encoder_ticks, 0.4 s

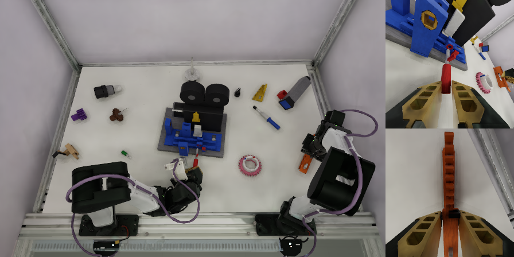R joints -27 86 47 -38 1 5, 254 -439 43, 20 -13 -97, -54 -84 0, 25. L joints -78 98 25 35 -46 -68, 189 6 45, 82 -38 -43, -8 -82 56, 15. Camera -159 -4 966, 49 2 -87, 0 -100 -2
1736,3022,2588,1618,2060,2109,25,1164,3166,2328,2448,1525,1273,15

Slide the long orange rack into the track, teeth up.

1738,2982,2667,1511,2062,2109,0,1164,3166,2328,2448,1525,1273,0
